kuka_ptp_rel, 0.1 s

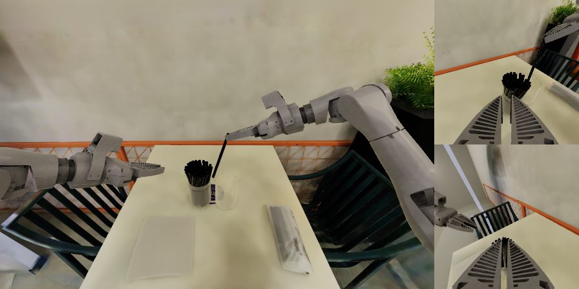R joints -11 -38 -16 -104 33 -66 59, 581 -20 337, 25 85 -46, 89 -39 -24, 8. L joints 61 39 -31 -138 -34 73 -46, 494 223 261, 62 -57 -53, -61 -78 12, 17. Base. Camera 46 23 660, 83 0 -56, 1 -100 0

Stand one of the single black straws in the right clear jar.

R: PTP_REL {A1 1.65, A2 -2.39, A3 -2.13, A4 -3.93, A5 -0.60, A6 0.52, A7 0.38}
R: GRIP(5.6)
L: GRIP(16.6)
